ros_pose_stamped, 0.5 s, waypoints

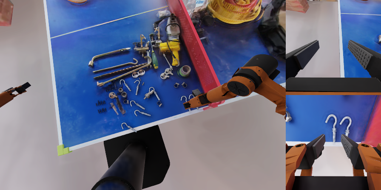R 214 -400 55, 1 0 -100, 1 -100 0, 42. L 534 385 147, 71 0 -71, 2 -100 2, 72. Base. Camera 195 -172 651, 23 -1 -97, -28 -96 -5
right_pose: {position: {x: 0.2143, y: -0.4001, z: 0.0553}, orientation: {x: -1.000, y: -0.004, z: -0.005, w: 0.002}}
right_gripper: {position: 0.0419}
left_pose: {position: {x: 0.5338, y: 0.3847, z: 0.1467}, orientation: {x: 0.924, y: 0.015, z: 0.382, w: 0.007}}
left_gripper: {position: 0.0721}
base: {forward: 0.0000, left: 0.0000, turn_left: 0.000}

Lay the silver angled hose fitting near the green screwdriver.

right_pose: {position: {x: 0.2170, y: -0.3975, z: 0.0571}, orientation: {x: -1.000, y: 0.022, z: -0.005, w: 0.001}}
right_gripper: {position: 0.0457}
left_pose: {position: {x: 0.5339, y: 0.3847, z: 0.1467}, orientation: {x: 0.924, y: 0.014, z: 0.382, w: 0.007}}
